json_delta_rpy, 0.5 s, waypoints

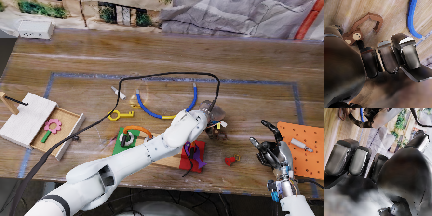R 477 -303 168, 56 80 22, -80 46 38, 94, tips -13 -112 245, -14 -225 244, 9 -146 145, 33 -145 138, 48 -147 128. L 561 -186 12, -5 2 -100, 94 -32 -5, 37, tips -39 146 233, -38 192 232, -13 155 133, 7 158 128, 24 168 121. Camera -8 -32 1105, 51 4 -86, 8 -100 0

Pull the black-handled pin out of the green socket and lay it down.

{"right": {"position": {"x": 0.0, "y": -0.1, "z": -0.2}, "rotation": {"roll": 0.1, "pitch": -0.2, "yaw": 0.1}}, "left": {"position": {"x": -0.1, "y": 1.3, "z": 21.7}, "rotation": {"roll": 0.0, "pitch": 0.1, "yaw": 0.3}, "grip": 0.43}}
